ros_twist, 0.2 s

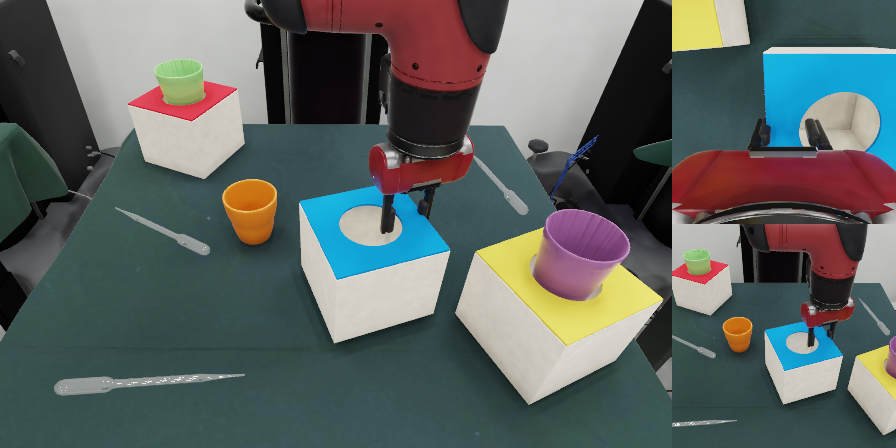R 678 75 117, 0 0 -100, 31 -95 0, 32. Camera 1070 -35 458, -75 5 -66, 4 100 2

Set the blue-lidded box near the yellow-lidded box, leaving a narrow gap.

twist: {linear: {x: -0.202, y: 0.070, z: 0.020}, angular: {x: 0.00, y: 0.00, z: 0.18}}
gripper: {position: 0.000}
